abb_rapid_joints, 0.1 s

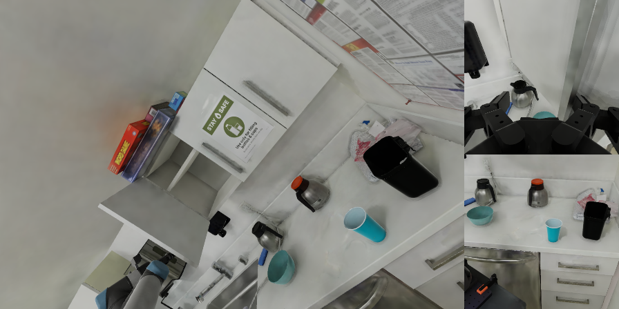R joints -117 -113 114 -137 -140 36, 235 342 568, 89 7 -45, 8 -100 0, 85. Camera 24 -656 687, 66 75 -8, 39 -43 -82
MoveAbsJ [-117.1,-112.8,113.5,-136.8,-139.6,36.2], vmax, fine, tool0;
g_MoveTo 84.9;

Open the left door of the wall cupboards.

MoveAbsJ [-113.3,-109.6,110.5,-131.2,-144.0,43.5], vmax, fine, tool0;
g_MoveTo 85.0;
